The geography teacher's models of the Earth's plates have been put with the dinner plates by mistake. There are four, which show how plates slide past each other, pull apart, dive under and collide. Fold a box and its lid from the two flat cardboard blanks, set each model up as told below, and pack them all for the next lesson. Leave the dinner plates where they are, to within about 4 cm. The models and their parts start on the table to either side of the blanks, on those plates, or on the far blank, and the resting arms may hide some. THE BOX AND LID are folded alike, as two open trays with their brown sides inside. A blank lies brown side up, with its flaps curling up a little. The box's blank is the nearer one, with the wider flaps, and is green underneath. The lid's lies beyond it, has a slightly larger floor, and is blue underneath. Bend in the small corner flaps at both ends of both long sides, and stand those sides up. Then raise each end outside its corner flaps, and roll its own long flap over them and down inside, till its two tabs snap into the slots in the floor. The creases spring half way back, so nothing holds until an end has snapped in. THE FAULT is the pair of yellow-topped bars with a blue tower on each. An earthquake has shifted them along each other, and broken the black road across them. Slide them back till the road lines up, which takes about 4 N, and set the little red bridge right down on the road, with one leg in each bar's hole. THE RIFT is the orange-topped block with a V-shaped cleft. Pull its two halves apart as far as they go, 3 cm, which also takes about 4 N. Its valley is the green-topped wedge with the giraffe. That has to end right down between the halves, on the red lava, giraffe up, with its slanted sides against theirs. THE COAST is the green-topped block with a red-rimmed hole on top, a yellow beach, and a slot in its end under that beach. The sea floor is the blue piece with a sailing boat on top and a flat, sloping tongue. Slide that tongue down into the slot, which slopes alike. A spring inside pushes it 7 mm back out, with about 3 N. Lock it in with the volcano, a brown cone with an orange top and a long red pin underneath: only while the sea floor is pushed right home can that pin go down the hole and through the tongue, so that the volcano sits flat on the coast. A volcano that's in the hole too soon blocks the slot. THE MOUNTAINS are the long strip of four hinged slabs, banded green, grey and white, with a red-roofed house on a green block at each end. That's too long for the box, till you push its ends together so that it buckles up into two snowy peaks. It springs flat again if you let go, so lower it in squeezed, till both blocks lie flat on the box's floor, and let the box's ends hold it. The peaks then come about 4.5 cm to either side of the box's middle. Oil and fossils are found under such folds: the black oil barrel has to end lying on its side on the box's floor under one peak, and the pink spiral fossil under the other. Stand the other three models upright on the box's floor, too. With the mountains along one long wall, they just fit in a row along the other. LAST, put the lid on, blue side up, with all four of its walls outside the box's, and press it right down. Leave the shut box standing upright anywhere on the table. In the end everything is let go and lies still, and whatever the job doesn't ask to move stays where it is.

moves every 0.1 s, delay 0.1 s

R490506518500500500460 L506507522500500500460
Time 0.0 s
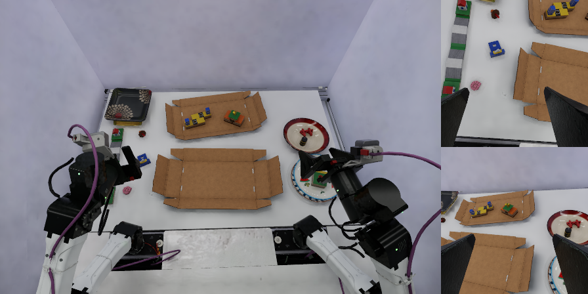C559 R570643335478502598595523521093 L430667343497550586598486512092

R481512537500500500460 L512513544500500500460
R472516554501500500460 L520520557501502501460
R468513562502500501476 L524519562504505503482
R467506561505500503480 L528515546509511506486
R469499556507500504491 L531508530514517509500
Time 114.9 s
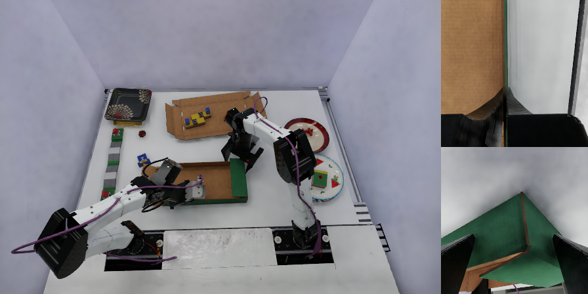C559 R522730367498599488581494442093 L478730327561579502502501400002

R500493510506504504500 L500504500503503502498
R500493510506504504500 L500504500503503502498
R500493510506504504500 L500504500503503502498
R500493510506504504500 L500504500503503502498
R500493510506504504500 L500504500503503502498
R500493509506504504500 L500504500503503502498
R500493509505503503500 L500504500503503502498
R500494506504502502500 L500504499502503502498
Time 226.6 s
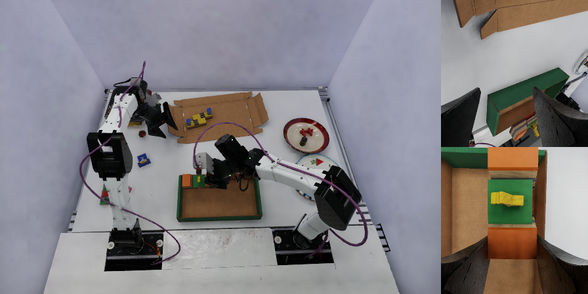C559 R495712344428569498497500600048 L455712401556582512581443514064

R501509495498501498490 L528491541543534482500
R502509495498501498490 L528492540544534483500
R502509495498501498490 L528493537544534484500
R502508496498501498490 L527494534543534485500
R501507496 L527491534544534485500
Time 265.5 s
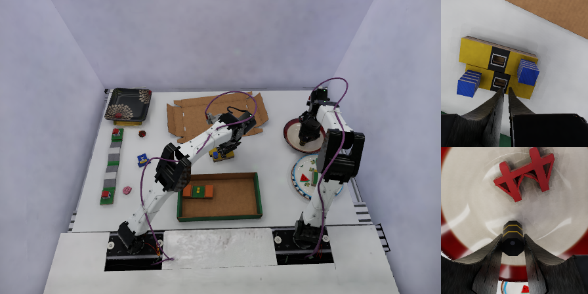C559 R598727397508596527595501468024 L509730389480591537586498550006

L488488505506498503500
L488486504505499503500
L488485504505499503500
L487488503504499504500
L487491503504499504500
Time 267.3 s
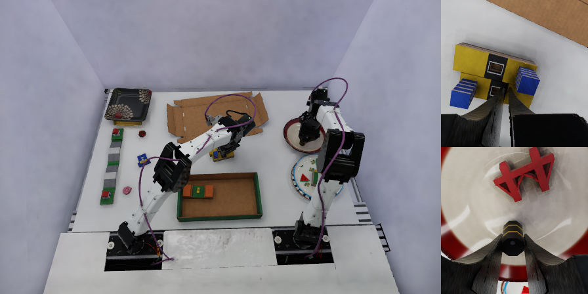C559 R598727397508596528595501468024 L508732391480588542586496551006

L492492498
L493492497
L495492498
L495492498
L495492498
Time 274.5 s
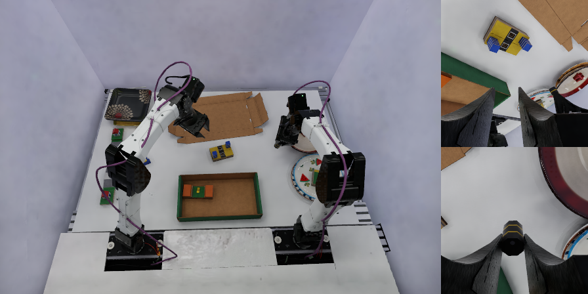C559 R561714385487590542593526474024 L486693388527593523553465578028

R415465520527502521490 L494462499487491461500
R416461519526502521490 L504472498490495470500
R417458517525503520490 L511484496493499479500
R419456516524504520490 L518493497495502486500
R421454515523505520490 L520499497496504490500
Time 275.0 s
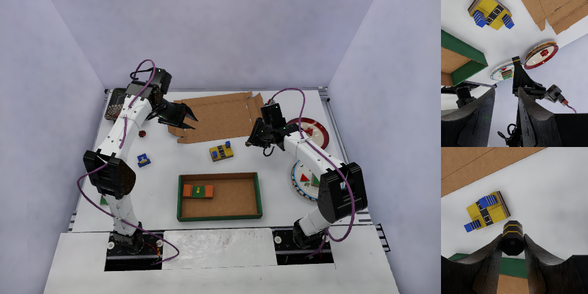C559 R530708383469575558587547484024 L480684389549585521532460586028

R422453514523505520490 L517500498497503492500
R424453513523505520490 L515501499497503493500
R443467515519505517490 L515502499497503494500
R461481518516505514490 L514502499498503494500
R480497521511506510490 L519511501498503494500
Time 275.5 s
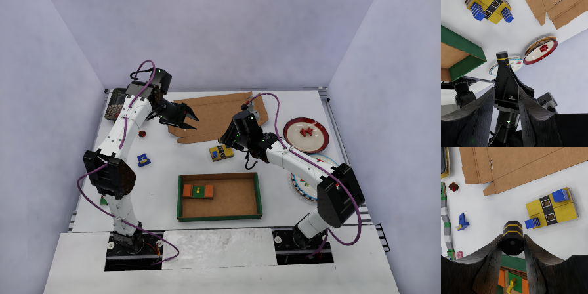C559 R506699381458558569578563494023 L480684389551584520532460586028

R488511519508505507490 L525519503498503494500
R490509517507504505490 L529525504498503494500
R489500515507502505490 L532526506499503494500
R489491515508502506490 L531526509499502494500
R488487514508501506490 L530528511499502494500
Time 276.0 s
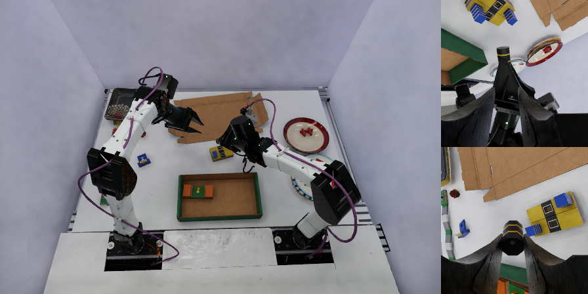C559 R507705383460557572577563492023 L486691388552584519533461586028

R489489513507501505490 L525523510499501495500
R490491512506501505490 L520520509498502496500
R490491512506501505490 L515518507497502497500
R490491512506501505490 L513517506497502497500
R490491512506501505490 L512517505496502497500
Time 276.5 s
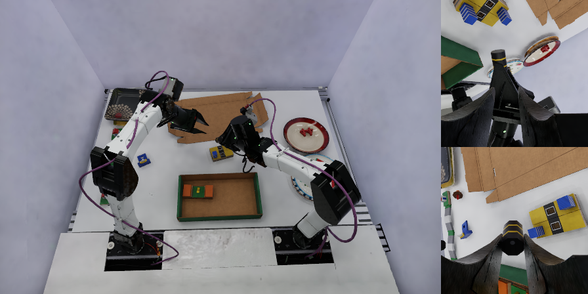C559 R506704383460557572577564493023 L489692390553582521532458585028

R490491512506501504490 L512518504496502497500
R490491512506501504490 L512518504495502498500
R491491511506501504490 L512518503495502498500
R491491511506501504490 L512518503495502498500
R491491510506501504490 L512518503495502498500
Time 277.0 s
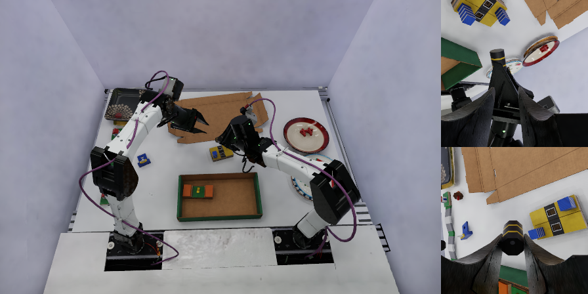C559 R506704383460556573576564493023 L489692390553582522532457585028

R491491510505501504490 L512518503495502498500
R492492509505501504490 L512518503495502498500
R492492509505501504490 L512518503495502498500
R491492509505501504490 L511516503496502498500
R492492509505501503490 L509508502497501497500
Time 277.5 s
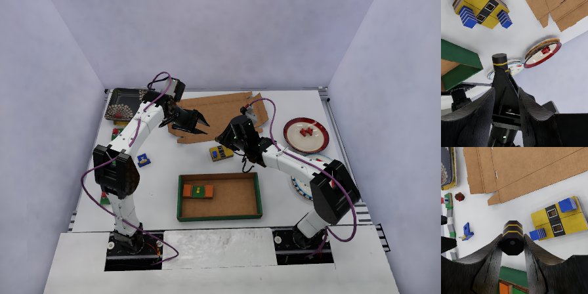C559 R506704384460555573576565493023 L490696391553583519532460586028

R492493509505501503490 L505500501499501497500
R492493509505500503490 L503495500500501497500
R491493509505500504490 L503495499
R491493508505500504490 L502496499
R491493508505500504490 L502496499
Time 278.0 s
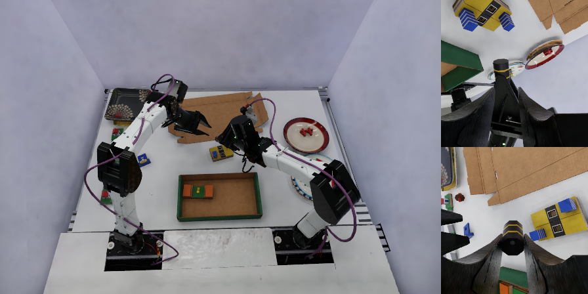C559 R506704384460555573576565493023 L491698391553583517532461586028

R492493508504500503490 L502496500
R492494508504500503490 L502496500
R492494508504500503490 L502496500
R492494508504500503490 L502496500
R492494508504500503490 L502496500
R492494508504500503490 L502496500
R492494507504500503490 L501497500
R493492506504500503490 L501497501
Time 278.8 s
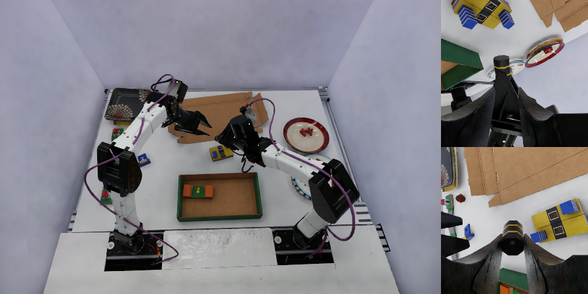C559 R505704385460554574575565493023 L492697391555582516532461586028

R495491504503500503490 L500498501
R496492503503500502490 L500498501
R497493502 L500498501
R497494502 L500498501
R497494501 L500498501
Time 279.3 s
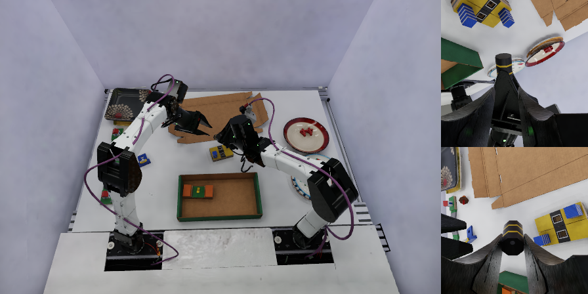C559 R505704386459552575575566494023 L492697391555582516532461586028

R497495501 L500498501
R497495501 L500498501
R497495501 L500498501
R497495501 L500498501
R497495501 L500498501
R498495501 L500498501
R498496501 L500498501
R499496501
R499497501
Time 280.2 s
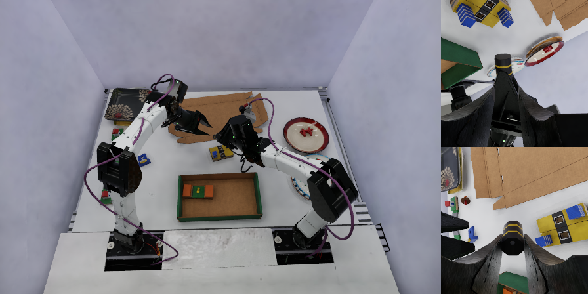C559 R504703386459551575574567495024 L492697391555582517532461586028

R500497501
R500497501
R499497501 L502505501500500500540
R499497501 L505510501500500500540
R499497501 L508515501499500500531
R499497501 L510521499
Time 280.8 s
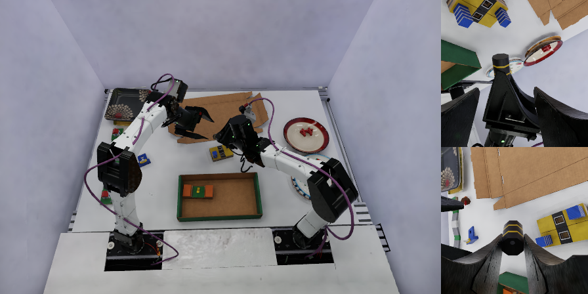C559 R504703386459551575574567495024 L493696392556581519532458585068

R499497501 L511527497496500501500
R500497501 L510531496494499501500
R499497501 L506526497495499501500
R499497501 L505524497496499501500
R499497501 L504521497496500501500
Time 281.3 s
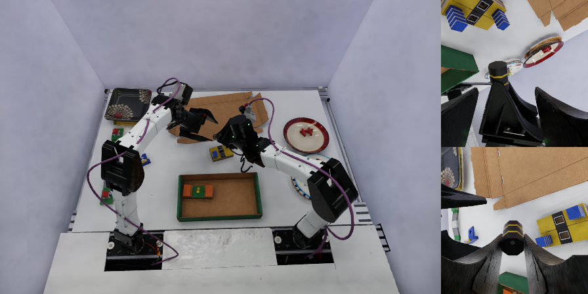C559 R504703386459551575574567495024 L496701393557580518531459586069

R500497501 L504519497496500501500
R499497501 L504521496496500502500
R499497501 L504521496496500502500
R499497501 L504519495497500502500
R499497500 L504521495496500502500
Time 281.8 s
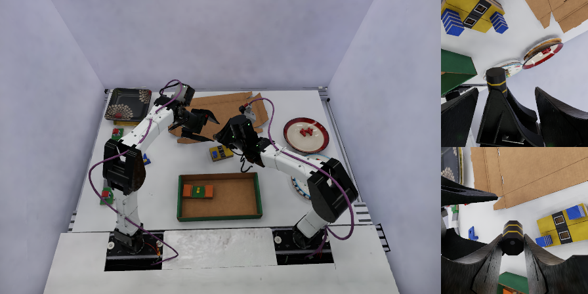C559 R504703386459551575574567495024 L498703393557580518531458585069

R499497501 L503523495496500502500
R500497501 L502522496496500502500
R500497501 L501521495496500502500
R500497501 L500518495496500502500
R500497501 L499516494496500502500
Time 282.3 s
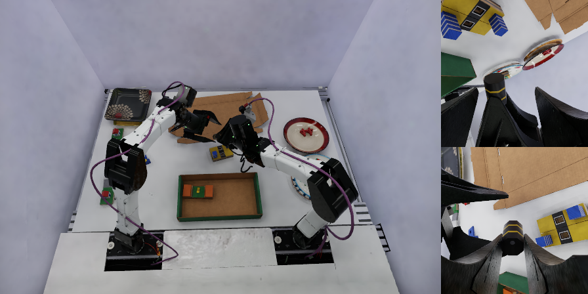C559 R504703386459551575574567495024 L500705394558580518531458585069

R500497501 L499516494496500503500
R500498501 L499516493496500503500
R500497501 L499516493496500503500
R500497501 L499515493496500503500
R500497501 L498516494496499503500
R500497501 L498515494496499502500
R500497501 L498516494496499503500
R500497501 L498515494496500503500
R500497501 L498515494496500503500
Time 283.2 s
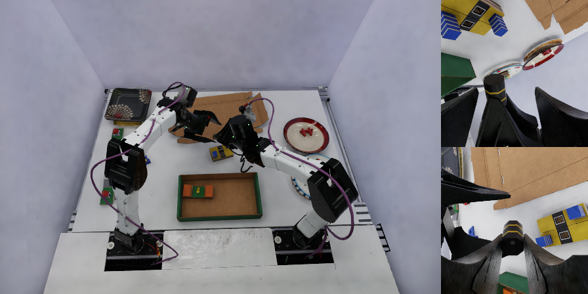C559 R504703386459551575574567495024 L500705394558580518531459586069

R500498501 L498515494496500503500
L498515494496500503500
L498515494496500503500
L498515494496500503500
L498514494497500502500
L498511495497500502500
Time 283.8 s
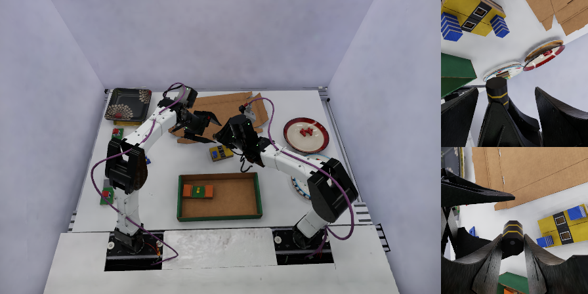C559 R504703386458551575574567495024 L500707393557581516532461586069

L498506497
hold
hold
L499500500500499501460
L499500500500499501460
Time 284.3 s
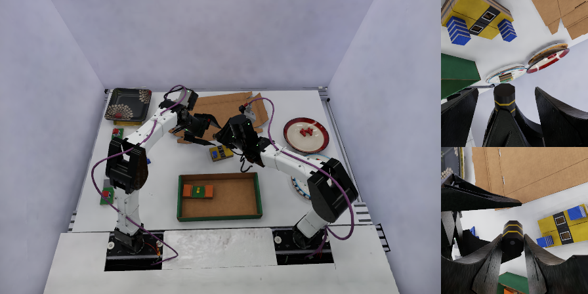C559 R504703386458551575574567495024 L500709392556581515532462587059

L499500500500500501460
L499500500500500500469
L499500500500500500473
L499499500501500500477
L499499500501500500477
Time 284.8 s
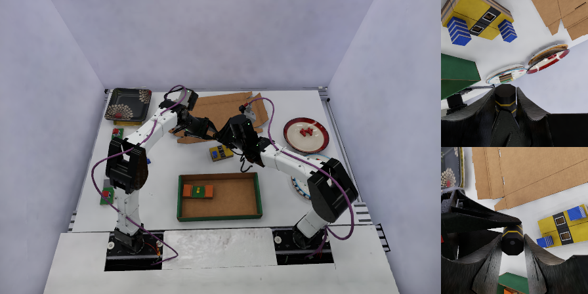C559 R504702386459551575574567495024 L500709392556582515532462587024

L499499500501500500477
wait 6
L499498501
L499498501
R499498500500500501524 L499498501
R499499500500500501524 L499498500
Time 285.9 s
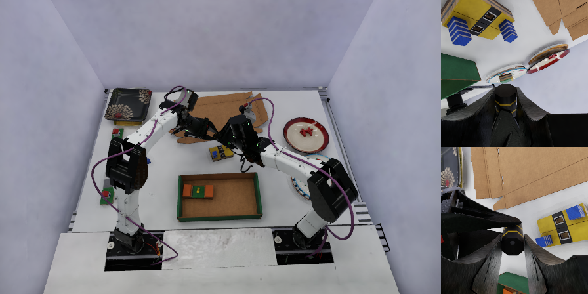C559 R504703386459551575574567495024 L500709392556581514532463587024

R499499500500500501522 L499498500
L500496501
L501494501
R501502498 L501493501
R501502498 L501493501
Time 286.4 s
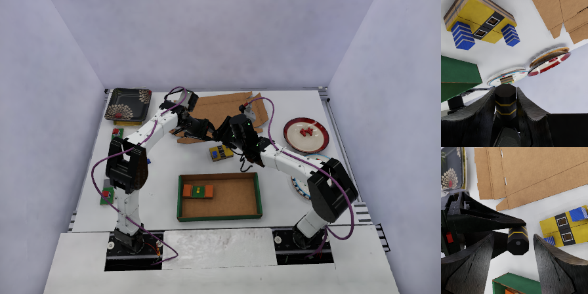C559 R503702386458550576573568496047 L499711392555582515532463587024

R501502499 L501493501
R501502499 L501493501
R505498492 L501493501
R509493484 L501493501
R514487475 L501493501
R519484467 L501493501
R521487460498500497500 L501493501
R521491457497500496500 L501494501
R540512474497501490500 L501494502
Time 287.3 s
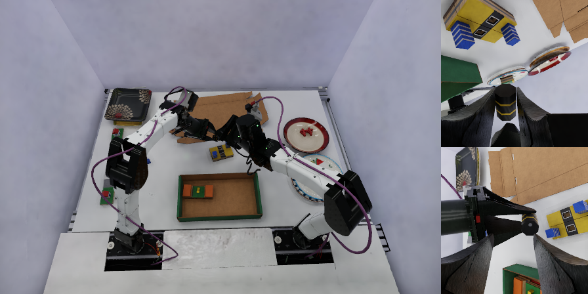C559 R507689378455544578570572500047 L499710392555582514532463587024

R559531492499502484500 L501494501
R573545507501502480500 L499496487504506505490
R578547514502501478500 L497498473507513511490
R572539513505497479500 L495500459510519516490
R566530513507494480500 L493502449511523519490
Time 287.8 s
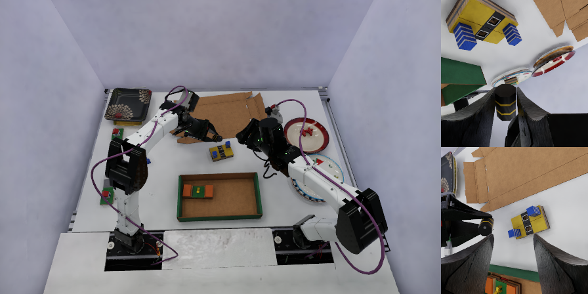C559 R532697382468549581580560496047 L500710388551584515542460582024

R564526513509493481500 L490506446511524521490
R563525514509493481500 L487509448511523522490
R562525513509492481500 L485512449510523523490
R561526514508492481500 L484512450510523524490
R560528515508493481500 L483512450511523524490
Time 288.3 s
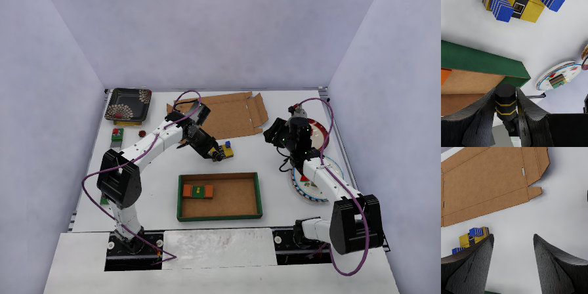C559 R561702390478544587590543501047 L500710368537592515572462558024

R559533515506493480500 L482512450511522524490
R559534514505493480500 L480512449511522524490
R560529515506493480500 L480511450512521524490
R561524516506494480500 L479511450513521524490
R561520517507494481500 L478511450513521525490
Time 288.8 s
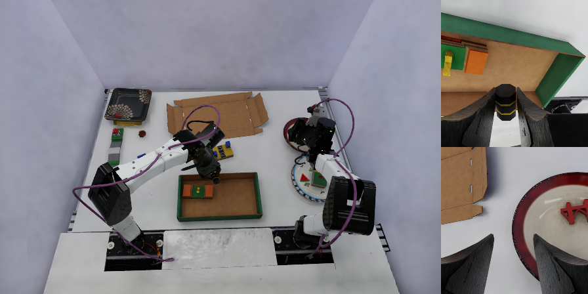C559 R588711398487542590597524503047 L499712347521596520593474527024

R557520519507494481500 L478511451513520525490
R555519522508494482500 L477510454514520525490
R534511517507494486500 L478509471510512520490
R515505511506494490500 L479506488507505515490
R500497505504494494500 L481504503505499510490
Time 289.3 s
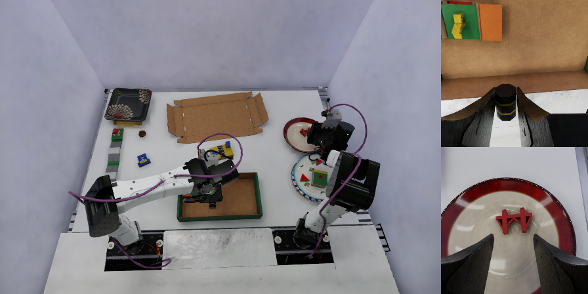C559 R609720403493540592600508504047 L499714328509596528600491499024

R495495504504495496500 L482504507504498508490
R495499502501496498500 L484504506503498507490
R495501501500497499500 L485504505502498507490
R495502500500497499500 L485503505502498507490
R495503500 L486503504502498506490
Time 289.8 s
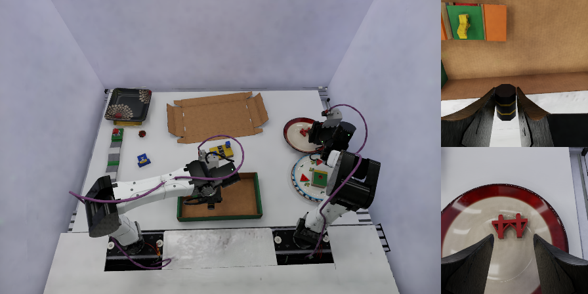C559 R609718404492537593600505507047 L498714329507595530600492499024

R495503500 L486503504502498506490
R495503500 L486503504502498506490
R495504500 L486503504502498506490
R495504499 L486503504502498506490
R495504499 L488503503502498506490
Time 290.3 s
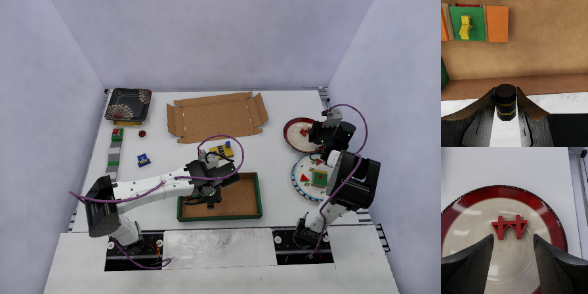C559 R609718404492536593600505507047 L496714330505595531600494500024

R495504499 L491502502501499504490
R495504499 L495501501
R495504499 L498501500
R496504499
R496504499
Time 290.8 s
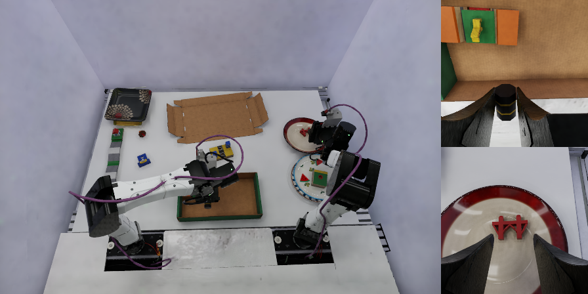C559 R608718404491536593600504508047 L494715330502595532600497500024

R497504499
R497504499
R497505499
R497504499
R497504499
R497505499
R497504499
R496509503499498500538 L499510500
R495513507499498499538 L498520501501499500490
R494517511499497499527 L498529501
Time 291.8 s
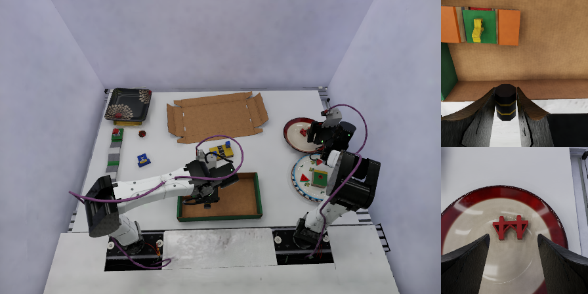C559 R608718404490536593600504509070 L493716330501595531600499501024

R494518513499497499500 L504530503
R495515514 L510529504502499496490
R497512513 L512529505502499496490
R497507510 L512523504502499496490
R498508510 L511522503501499497490
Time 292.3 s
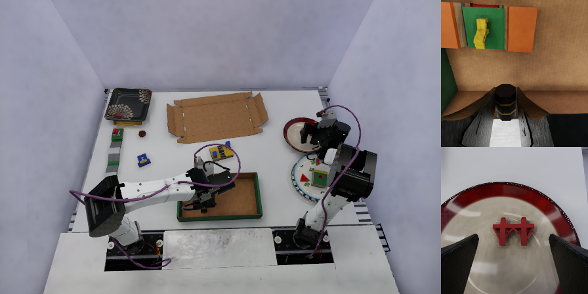C559 R607725408488537592599504512084 L491727329499595531600501501024

R499509510 L511521502501499497490
R499508509 L509517502
R499511508 L508518501
R500510507 L508517501
R500507507 L508515501
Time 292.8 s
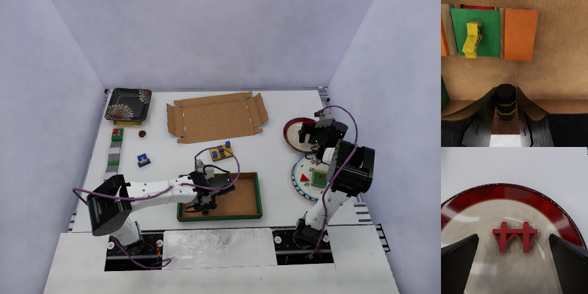C559 R606727411486536592599503513084 L491732329500595532600499502024

R500508506 L507515501
R500507505 L507515501
R500507505 L506514501
R500508505 L506515500
R500509505 L506515500
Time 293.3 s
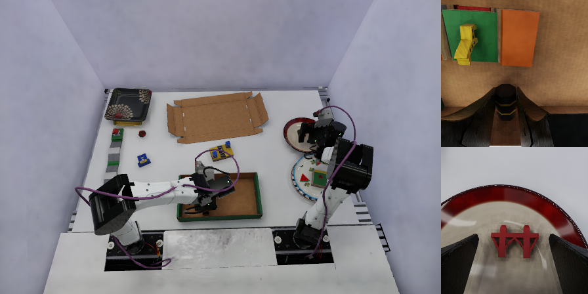C559 R606728412486536592599503514084 L492735329500595532600499502024

R500508505 L506514501
R500507504 L506512501
R500505503 L506509501
R500504502 L506507500
R500504502 L505507500
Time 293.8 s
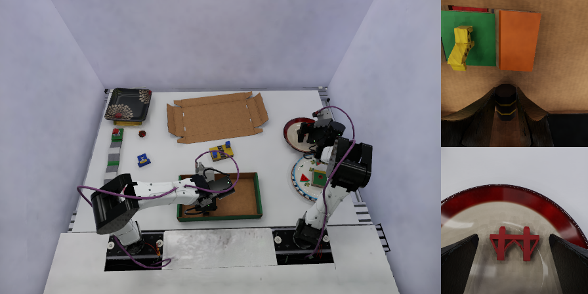C559 R606729413486536592599503514084 L492736330501595532600498502024

R500504502 L505507500
R500505502 L505507500
R500505502 L505507500
R499505501 L505507500
R499505501 L505507500
R500505501 L504506500
R500505501 L503504500
R500505501 L503502499
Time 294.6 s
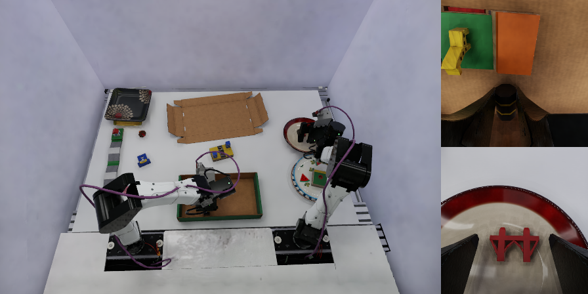C559 R606729413486535593599503514084 L492738330500595532600499502024

R500505501 L503502499
R500505501 L503502499
R500505501 L503502499
R500504501 L503502499
R500503500 L503502500
R501503499 L503502500
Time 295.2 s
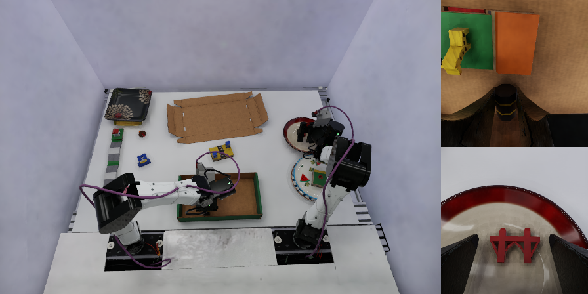C559 R606730414487536593599502513084 L492738330500595532600499502024

R501503499 L503502500
R501503499 L503502500
R500503499 L503502500
R501503499 L503502500
R501503499 L503502499
R501503499 L503502499
R500503499 L503502500
R501504499 L503502500500500499514
R501505500 L503502500500500499512
R501505500 L503502499500500499511
R501505499 L501501499
R500505498 L501496499
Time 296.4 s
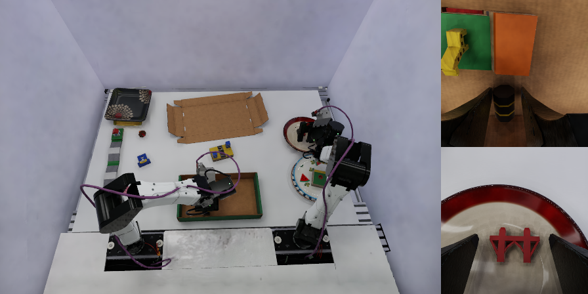C559 R606730414487535593599502513084 L493738330501595533600498502035

R500505498 L500490499
R500505498 L500480499
R500505498 L500470499
R500505498 L501460499
R500505498 L501455499
R500505498 L499456498
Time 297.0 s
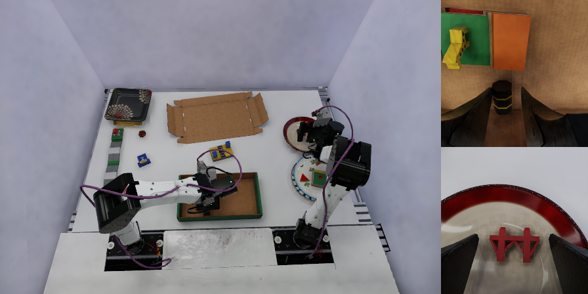C559 R606730414487535593599502513084 L494732330501594533600498503035

R500505498 L496466497
R500505498 L495471497
R500505497 L495474497
R500504497 L497472498
R500504497 L499472498
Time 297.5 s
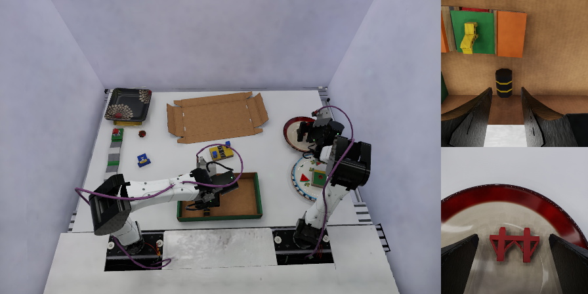C559 R606730414487535593599502513084 L494726330500595532600499503035

R500504497 L498473498
R500504497 L498473498
R500504497 L498473498
R500504497 L499474499
R500504497 L499477498
